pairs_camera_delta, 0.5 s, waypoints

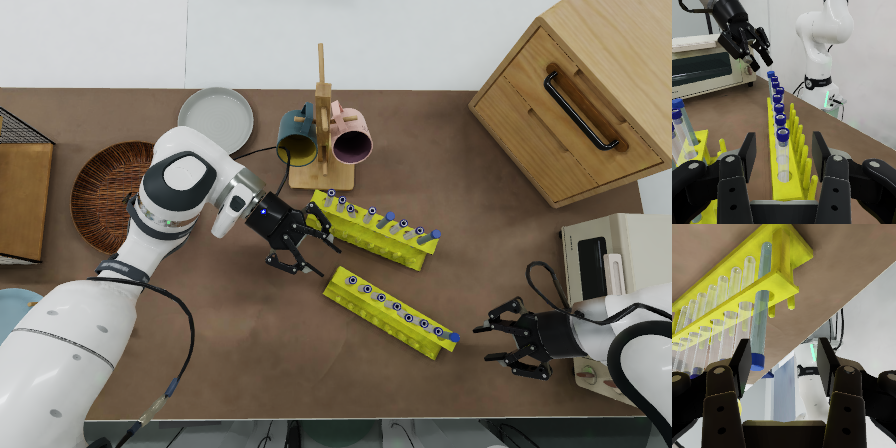R 278 223 701, -64 34 69, 34 93 -15, 51. L -16 68 695, 78 61 15, -60 79 -14, 50. Camera 897, 2 -16 -99

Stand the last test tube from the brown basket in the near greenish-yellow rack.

done
